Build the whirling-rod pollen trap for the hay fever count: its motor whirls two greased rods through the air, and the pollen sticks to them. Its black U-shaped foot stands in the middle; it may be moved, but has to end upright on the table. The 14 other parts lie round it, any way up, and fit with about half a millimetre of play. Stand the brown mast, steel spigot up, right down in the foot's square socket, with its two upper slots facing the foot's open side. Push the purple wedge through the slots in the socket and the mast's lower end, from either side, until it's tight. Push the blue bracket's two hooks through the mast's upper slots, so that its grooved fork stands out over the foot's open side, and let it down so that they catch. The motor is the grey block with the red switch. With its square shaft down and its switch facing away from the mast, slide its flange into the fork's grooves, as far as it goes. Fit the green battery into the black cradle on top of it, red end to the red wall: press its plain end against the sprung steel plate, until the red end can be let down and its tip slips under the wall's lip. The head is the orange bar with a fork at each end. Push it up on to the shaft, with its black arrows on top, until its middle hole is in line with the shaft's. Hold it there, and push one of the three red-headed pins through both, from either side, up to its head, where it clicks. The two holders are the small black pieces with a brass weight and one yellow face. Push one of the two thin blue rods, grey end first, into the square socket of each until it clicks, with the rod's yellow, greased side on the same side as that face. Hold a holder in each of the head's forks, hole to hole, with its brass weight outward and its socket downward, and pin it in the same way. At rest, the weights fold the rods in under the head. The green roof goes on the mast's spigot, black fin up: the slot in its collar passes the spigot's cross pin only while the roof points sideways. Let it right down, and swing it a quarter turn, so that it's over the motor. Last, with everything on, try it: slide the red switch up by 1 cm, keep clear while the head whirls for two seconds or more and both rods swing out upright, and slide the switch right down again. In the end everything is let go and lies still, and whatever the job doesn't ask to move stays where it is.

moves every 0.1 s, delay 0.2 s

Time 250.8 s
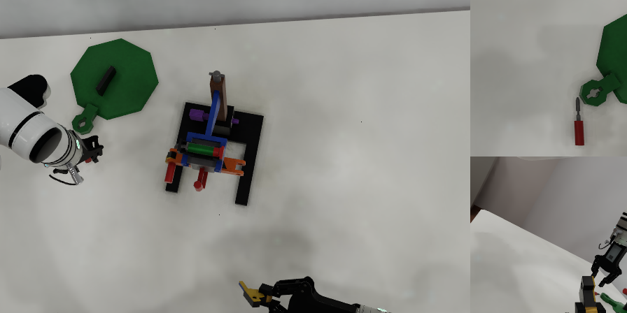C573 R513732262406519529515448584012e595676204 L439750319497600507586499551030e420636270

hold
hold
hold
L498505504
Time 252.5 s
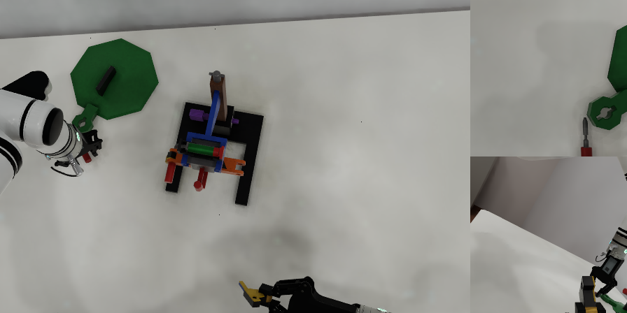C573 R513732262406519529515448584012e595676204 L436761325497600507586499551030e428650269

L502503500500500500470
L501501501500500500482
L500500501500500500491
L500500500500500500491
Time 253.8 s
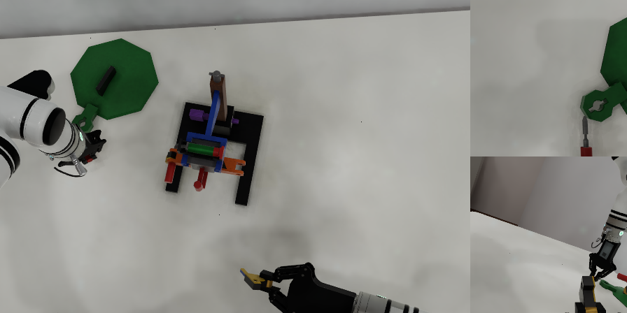C573 R514733270408523531520460590012e597676207 L438757323498600506586498550011e425647269

R499505534491504498490 L505494479503509500490e474495487
R498505535490504498490 L512494475503509500490e476497486
R499505535490504498490 L513496473502509500490
R499504535491505499490 L515495476502510500490
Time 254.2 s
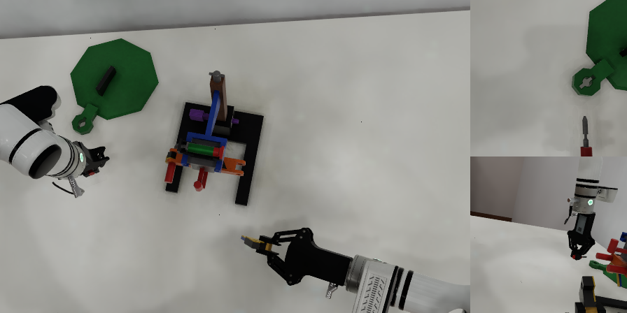C573 R514734284410530533526476594012e600677216 L441754315500600509592496539011e415643265

R499505536490506499490 L520494478502510500490
R499505534491505498490 L522494480502510500490e493505493
R499504533491505498490 L524494481502510500490e496510493
R499504533490506499490 L526496479502510500490
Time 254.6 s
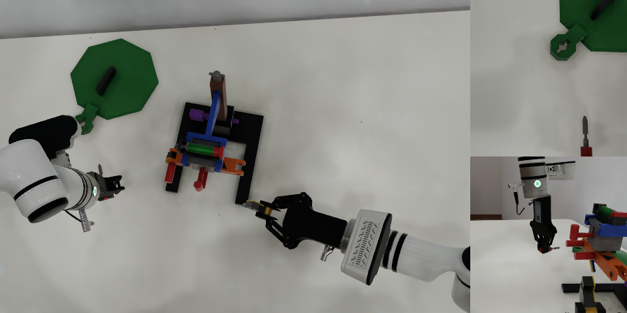C573 R514736298413536535533491594012e601677227 L449752304502599512597495526011e411641263

R499504531491505499490 L526497481502509500490
R500502518496502499490 L528495485502510500490
R500500506 L530494485502510501490
L531493487503510500490e510513502
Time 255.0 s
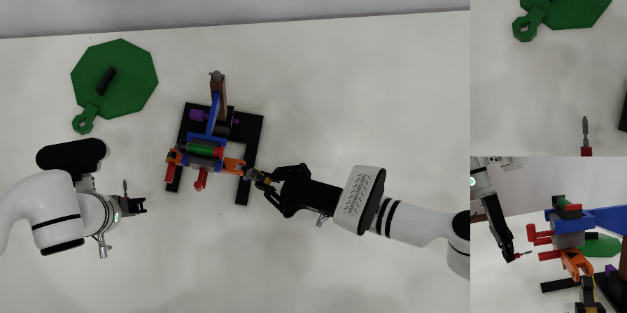C573 R514738309416541536540503591012e601676237 L460751296504599514599494513011e411645262

L532493488503510500490e511514502
L532493488502510500490
L532493490502510500490
L532491495503510501490
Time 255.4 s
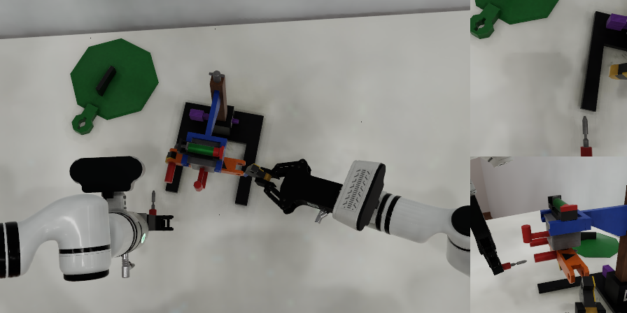C573 R514738310416542536540503591012e601675239 L472748291506598517600494499011e416648263

L534490495503510501490
L534489496503510500490e522506508
L533487501502506500490e524504508
L531487503
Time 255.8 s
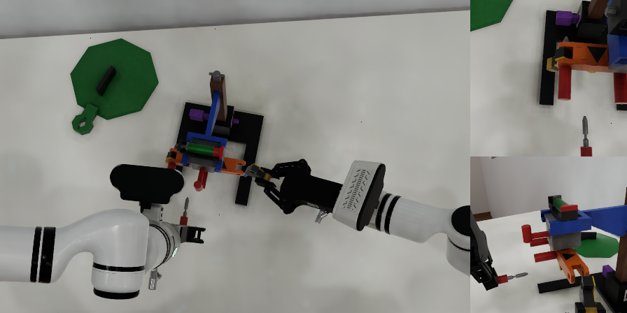C573 R514738310416542536540503591012e601675239 L485744288507598519599495485011e424649267

L528488504
L518492502
L512492505
L510492508
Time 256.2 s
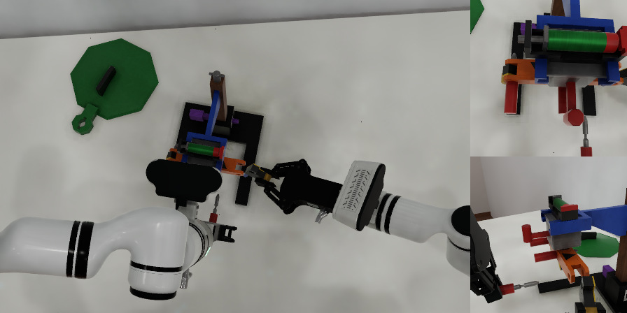C573 R514738310416542536540503592012e601675239 L496740289508598520598495482011e433650270

L509492509
L507493506
L505494505
L505495505
